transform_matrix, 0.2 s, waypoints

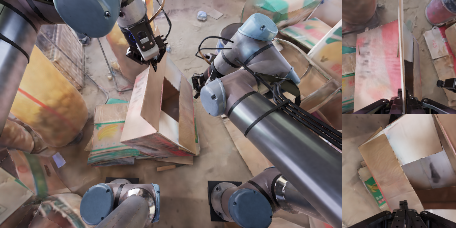R 407 -93 443, 0 34 -94, 48 83 30, 0. L 435 78 570, 0 -19 -98, -3 -98 19, 5. Camera 82 0 945, 42 3 -91, 3 -100 -1
right matrix: -0.879 0.476 -0.002 0.407 0.448 0.828 0.337 -0.093 0.163 0.295 -0.941 0.443; gripper: 0.000
left matrix: 1.000 -0.031 0.002 0.435 -0.030 -0.981 -0.189 0.078 0.008 0.189 -0.982 0.570; gripper: 0.005

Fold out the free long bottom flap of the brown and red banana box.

right matrix: -0.878 0.478 -0.009 0.406 0.451 0.835 0.316 -0.073 0.158 0.273 -0.949 0.435
left gripper: 0.000
